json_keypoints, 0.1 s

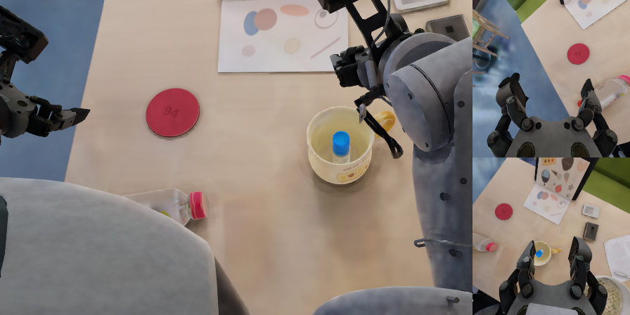R 430 -235 220, 66 30 -69, 47 -88 6, 69. L 396 184 190, 69 -21 -70, -48 -85 -23, 108. Camera -5 -200 867, 40 16 -90, 6 -99 -14
{"right": {"points": [351.7, -271.5, 302.6, 409.5, -195.9, 217.1, 451.1, -274.6, 222.1]}, "left": {"points": [313.5, 208.7, 273.9, 365.1, 129.7, 175.9, 427.0, 238.2, 205.0]}}

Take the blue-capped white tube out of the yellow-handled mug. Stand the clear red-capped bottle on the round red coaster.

{"right": {"points": [350.7, -277.5, 299.1, 402.4, -214.0, 206.5, 436.4, -262.0, 211.4]}, "left": {"points": [295.1, 188.1, 260.2, 336.5, 116.4, 154.5, 407.5, 207.3, 189.3]}}
